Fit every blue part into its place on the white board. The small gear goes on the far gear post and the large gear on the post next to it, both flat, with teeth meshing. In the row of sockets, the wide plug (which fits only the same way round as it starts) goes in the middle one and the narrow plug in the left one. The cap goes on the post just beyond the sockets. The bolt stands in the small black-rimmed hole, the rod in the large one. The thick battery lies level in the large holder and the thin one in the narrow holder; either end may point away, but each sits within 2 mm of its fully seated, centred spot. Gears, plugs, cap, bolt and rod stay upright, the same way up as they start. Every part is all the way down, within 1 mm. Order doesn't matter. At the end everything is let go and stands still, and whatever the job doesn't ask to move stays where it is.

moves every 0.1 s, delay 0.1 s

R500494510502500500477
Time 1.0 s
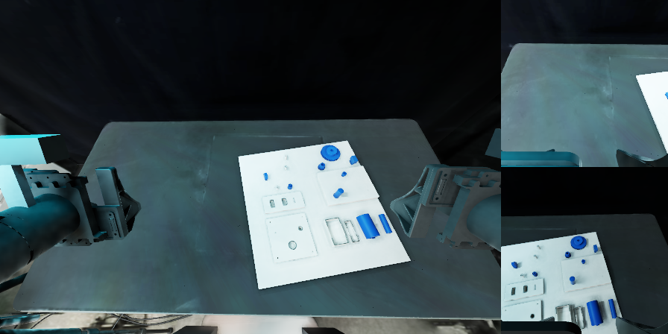C559 R569576277502564576600500498074 L440577276498566575600500502075

R500487519504499500477
R499494532502498500490
R498509539498498500508
R499519531495498500500
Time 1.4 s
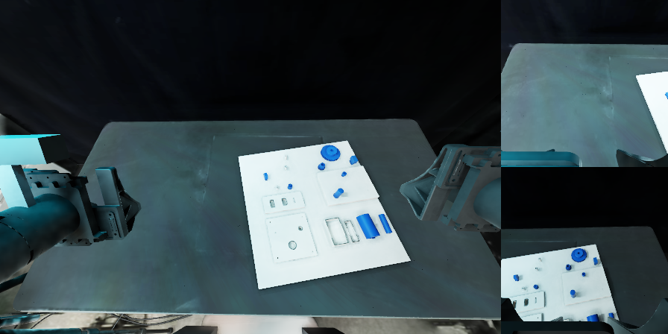C559 R569571286502560580600500498050 L440577276498566575600500502075

R498524530494497499500
R497520534495496499500
R497517540497495500500
R497522541495494500500
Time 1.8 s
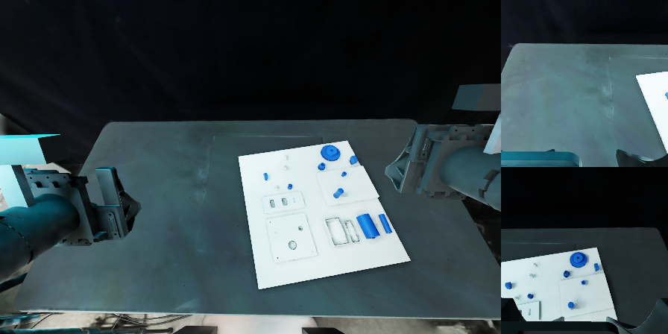C559 R568576297501563578600499499050 L440577276498566575600500502075

R496525539494494500500
R495525539494494500500
R496526539495494500500
R495526539495494500500
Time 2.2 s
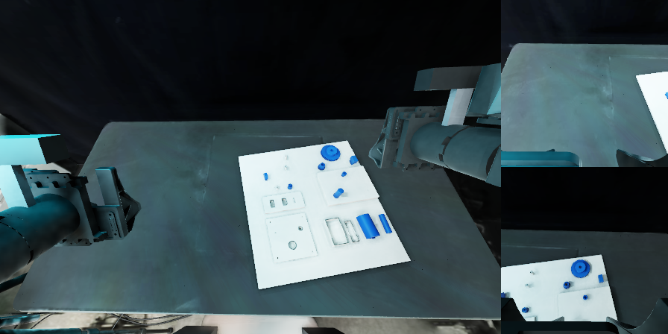C559 R567582310498566575600499504050 L440577276498566575600500502075

R496528538494493500500
R496531537494493500500
R496534535493493500500
R496536533493494500500
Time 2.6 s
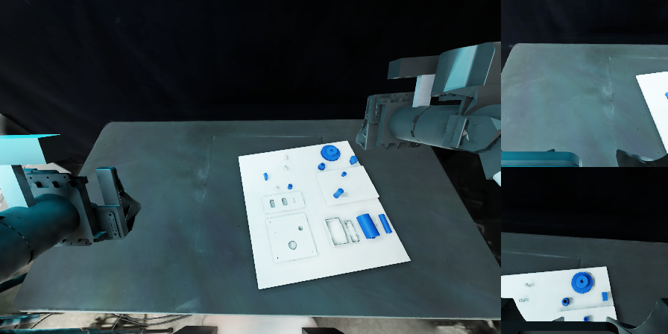C559 R566588323495568573600498509050 L440577276498566575600500502075

R497539532493494500500
R497542531493495500500
R497543529493495500500
R497547525494495500500
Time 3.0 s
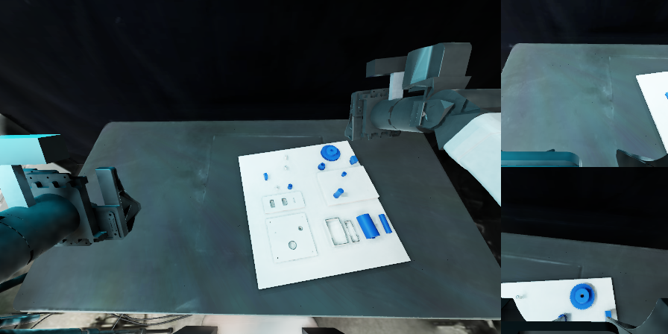C559 R566596335493571570599498512050 L440577276498566575600500502075

R497549522494495500500
R497544517495496501500
R497542511495497501500
R497538505495497501500
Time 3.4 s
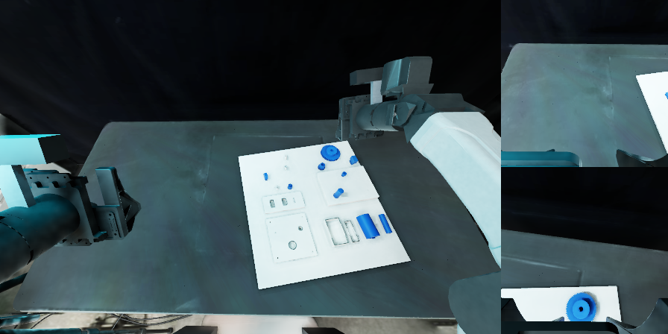C559 R565607341491573568599498515050 L440577276498566575600500502075

R497535503496498501500
R498534501495498501500
R498534498494498501500
R498538495493498501500
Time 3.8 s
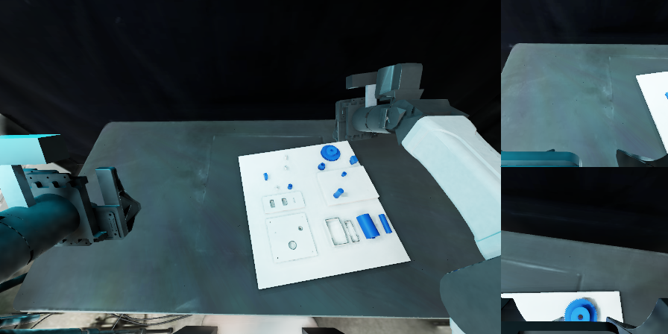C559 R565609343491572569599498515050 L440577276498566575600500502075

R498538494493498501500
R498538491492498501500
R498542488491498501500
R498544488490498501500
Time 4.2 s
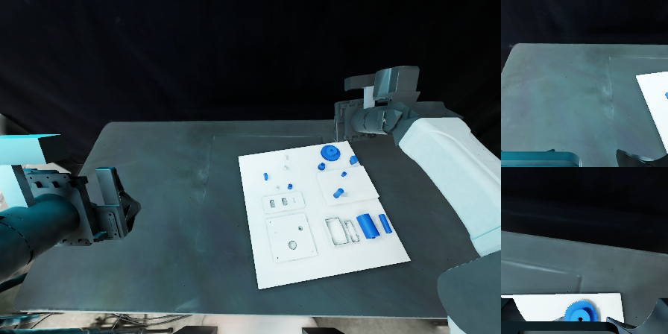C559 R565611344491572569599498515050 L440577276498566575600500502075

R498542488490499501500
R498537489491499501500
R498536489491499501500
R498536489491499501500
R498537489491499501500
R498536489491499501500
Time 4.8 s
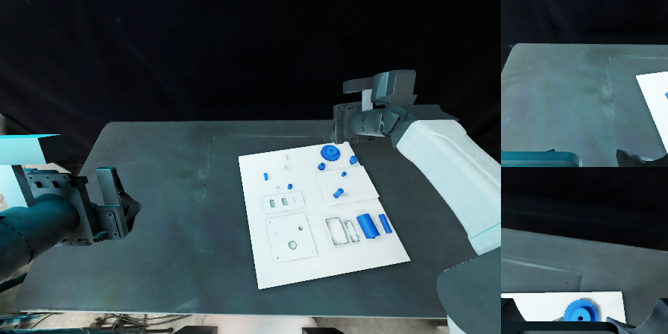C559 R565613343491573568599498516050 L440577276498566575600500502074

R498533491492499501500
R499521494495499500500
R499507497
R500497500
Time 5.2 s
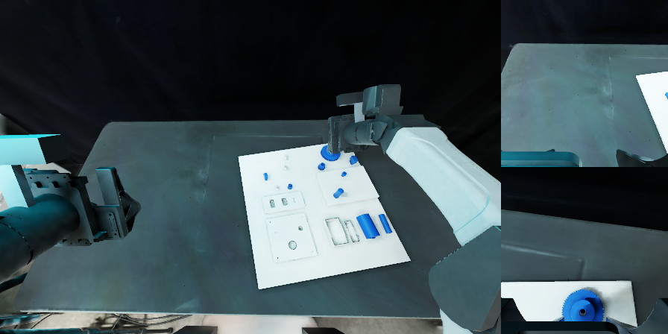C559 R565623340490578562599500516050 L440577276498566575600500502074

R500494501
R500494501
R500494501
R500494501
R500495501
R500495501
R500495501
R500495501
R500495501
R501495501
R500495501
R500495501
R500495501
R501495501
R501495501
R500495501
R498498504
R497500508502500500500
R498500508
R499503509
R499507509
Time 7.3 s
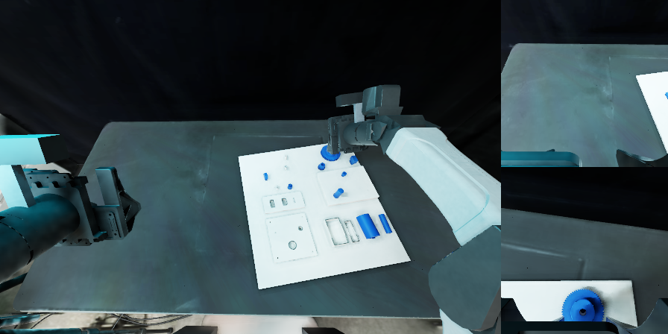C559 R565622341490578562599499517050 L440577276498566575600500502074

R499510509
R498513508
R498517507
R499520505
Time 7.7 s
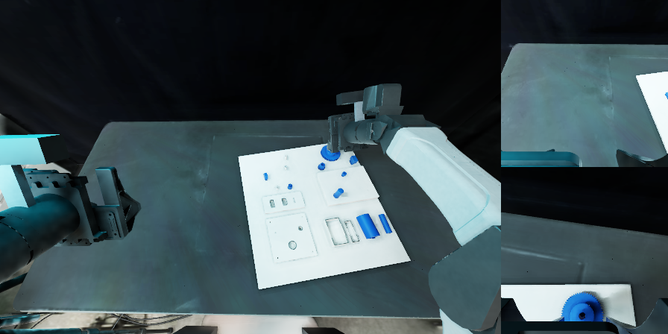C559 R565621342490576564599499517050 L440577276498566575600500502074

R499521503
R498522501
R498523500497500501500
R498523500
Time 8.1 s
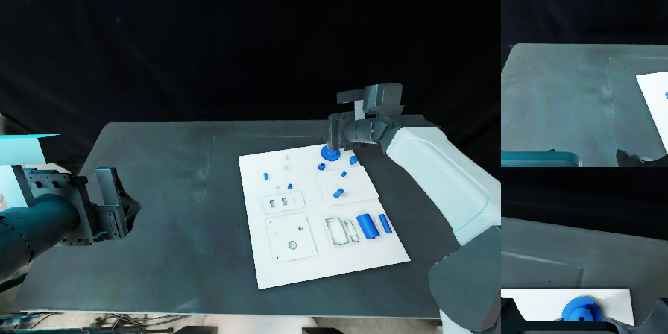C559 R565621343490575566599499517050 L440577276498566575600500502074

R498524499497500501500
R498525498496500501500
R498525496495500500500
R498523496495500500500
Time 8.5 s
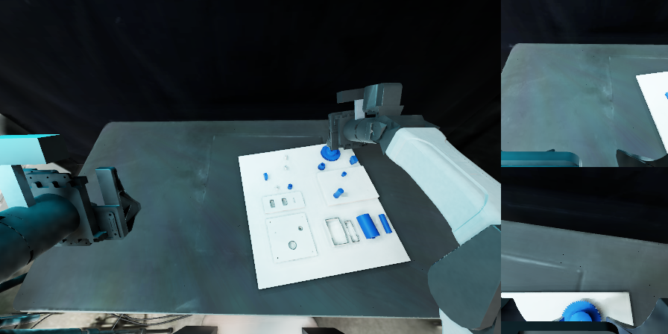C559 R565622344490574566599499517050 L440577276498566575600500502074

R499516496497500500500
R499506498
hold
R499495502
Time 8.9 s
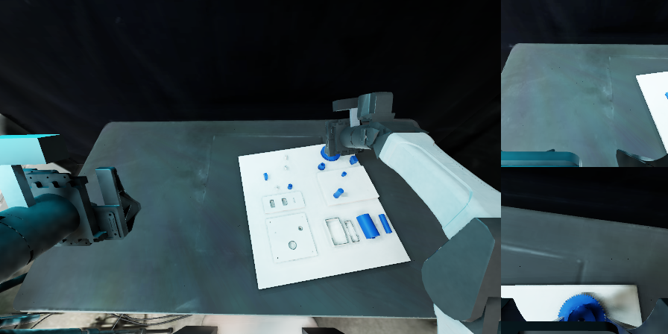C559 R565628342490577563599499517050 L440577276498566575600500502074

R499495502
R499496502
R499496501
R500496501
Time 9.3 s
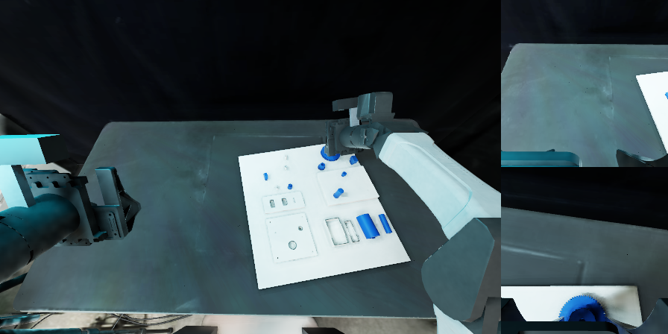C559 R564627343490577563599499517050 L440577276498566575600500502074

R500496501
R501497501
R501497501
R501497501
R501497501
R500497501
R500497501
R500497501
R501497501
R501497501500501500469
R500497501500500500469
R501497501500500500483
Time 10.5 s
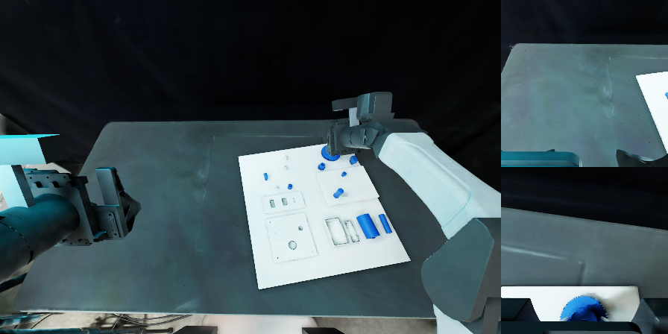C559 R564627343490577564599499517030 L440577276498566575600500502074

R500497501500500500490
R501497501501500500490
R501497501501500500490
R501497501
R500497501
R501476503504500500490
R501454504508500500490
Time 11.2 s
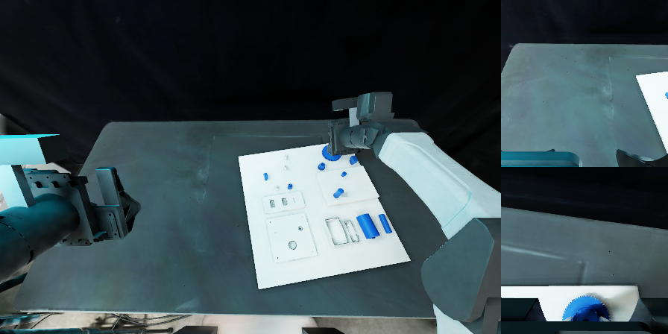C559 R564627342490577563599499517030 L440577276498566575600500502074

R496436506511500500490
R492420507513500500490
R493430508513500500490
R481447500510500501490
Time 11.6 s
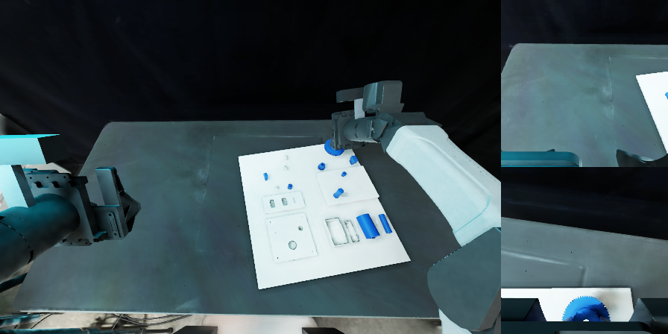C559 R563614344490572568599499517030 L440577276498566575600500502074

R470470488505500501490
R464485482
R460498476498500501490
R461504476
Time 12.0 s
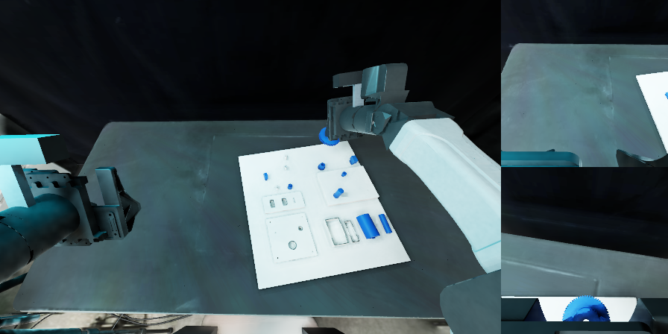C559 R552606341487569571598499519030 L440577276498566575600500502074

R465505476498502501490
R476502480499503501490
R475498481500503501490
R472495481502503501490
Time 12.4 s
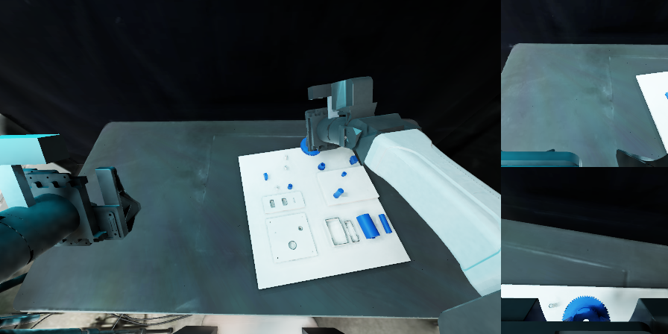C559 R540610335486571569598500519030 L440577276498566575600500502074

R469495481502503501490
R469502481500502501490
R476508484
R484512486498503500490
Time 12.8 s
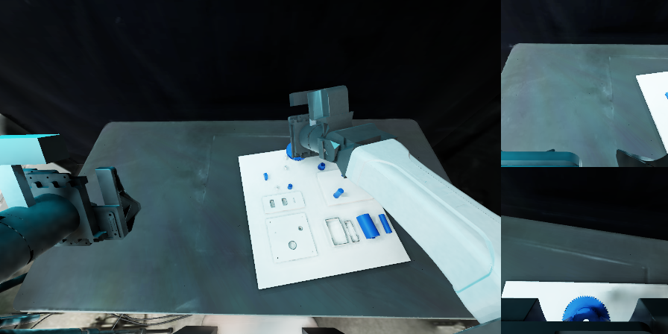C559 R529610331485570570598501520030 L440577276498566575600500502074

R493510488498503499490
R498511492498502499490
R501515493
R502517493497501499490
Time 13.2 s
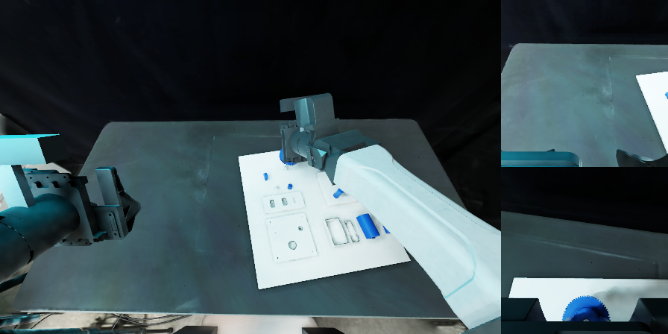C559 R526612330487570570598501518030 L440577276498566575600500502074

R503520492496501498490
R502521492496501498490
R502523492496501498490
R501526491495501498490
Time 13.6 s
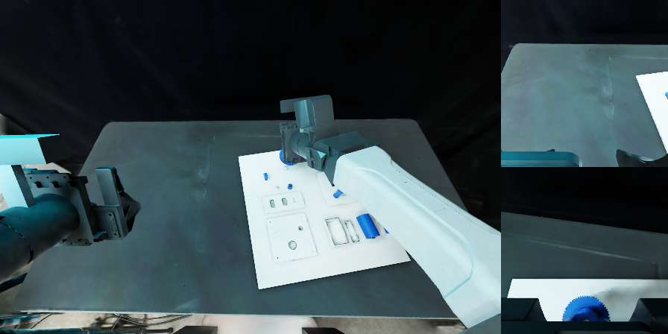C559 R526613329487570571598500517030 L440577276498566575600500502074

R501527491495500498490
R501525492495500499490
R501525491495500499490
R501524492495500499490
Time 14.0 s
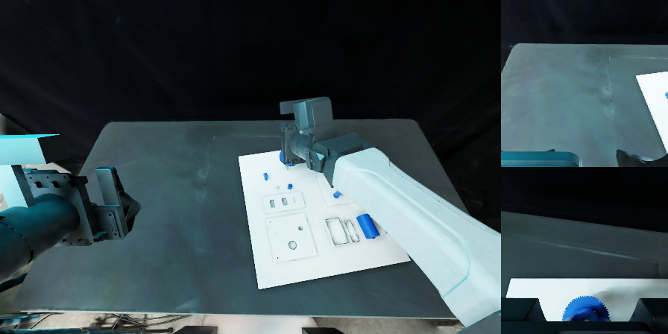C559 R526613329487570571599500517030 L440577276498566575600500502074

R501524491495500498490
R501523492495500498490
R501523492495500499490
R501520493495500499490
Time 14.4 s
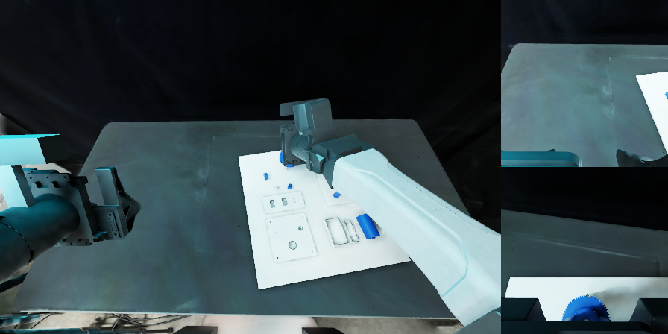C559 R527615328488571570599500517030 L440577276498566575600500502074

R500515495497500499490
R500509497
R499502499
hold
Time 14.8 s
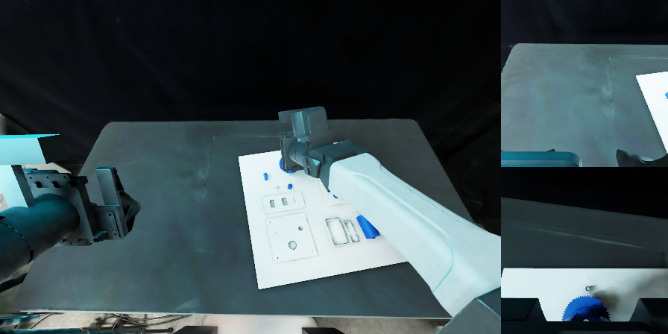C559 R527620327488573567598500517030 L440577276498566575600500502074

R500498502
R500498502
R500498501
R500498501
R500498501
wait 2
R498501501
R496503501
R494504500
R495507499499500500490
R497508499
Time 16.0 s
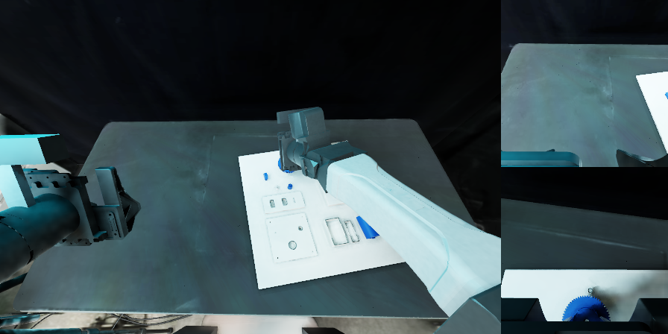C559 R525620327488572568598500517030 L440577276498566575600500502074

R499506500
R501504500
R501502500
R501502500
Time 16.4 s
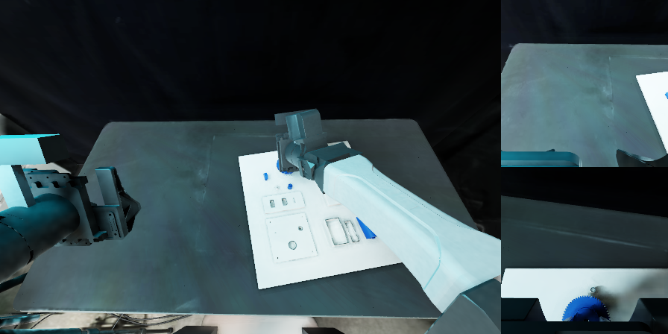C559 R525621327488573568598500517030 L440577276498566575600500502074

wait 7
R501502499499500500490
R501504498498500499490
R501506498
R501506498
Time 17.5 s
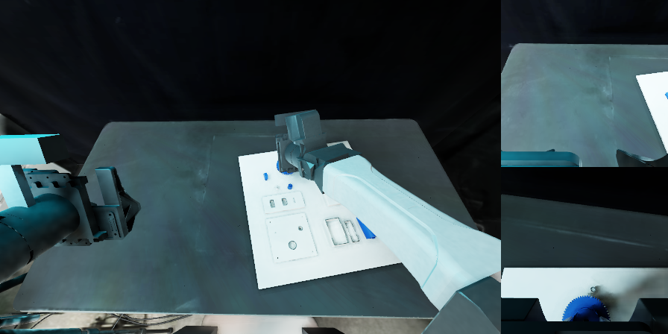C559 R525623327489574567598500517030 L440577276498566575600500502074

R501506499
R501508499498500499490
R500510500
R500512500
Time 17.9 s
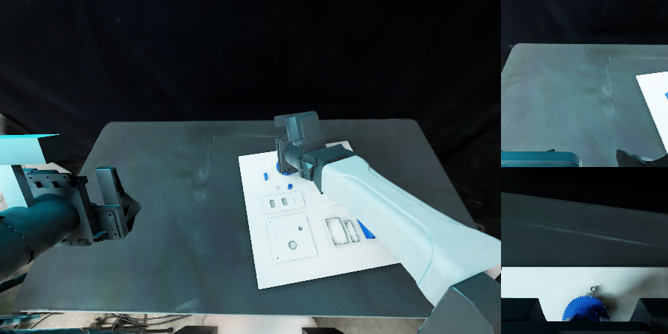C559 R525624327489574567599500517030 L440577276498566575600500502074

R500512500
R500510500
R500505500
R500501499
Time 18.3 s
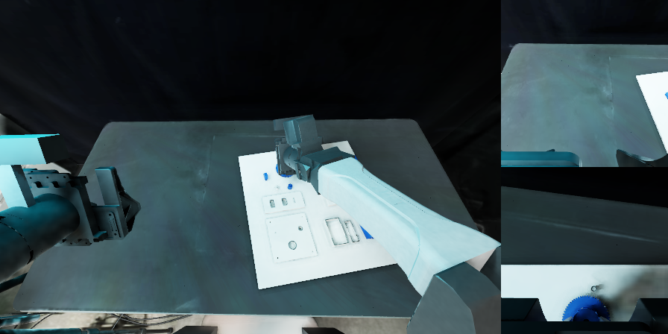C559 R525627327489574566599499517030 L440577276498566575600500502074

hold
hold
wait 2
R500500499499500500515
R500500499499500500515
